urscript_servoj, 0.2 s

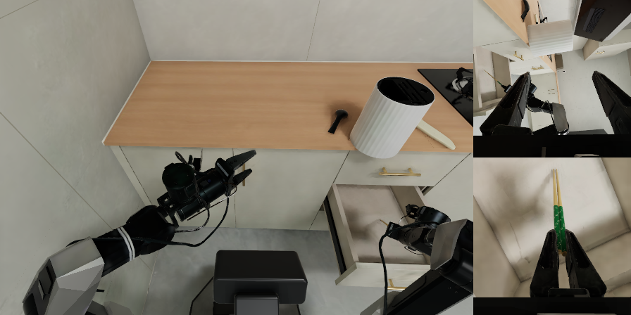R joints -40 105 -35 -15 5 -10, 281 -540 -45, 49 -27 -83, -47 -88 0, 12. L joints -46 93 -72 -21 -6 -83, 291 -5 330, 61 -79 0, -11 -8 99, 74. Camera -64 20 753, 66 1 -75, 0 -100 -1
servoj([-0.6955, 1.8357, -0.6049, -0.2562, 0.0820, -0.1746]) # right
rq_move(227) # right
servoj([-0.7985, 1.6244, -1.2619, -0.3606, -0.1095, -1.4447]) # left
rq_move(77) # left

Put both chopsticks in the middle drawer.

servoj([-0.6678, 1.9742, -0.5925, -0.4366, 0.0757, -0.1487]) # right
rq_move(255) # right
rq_move(75) # left
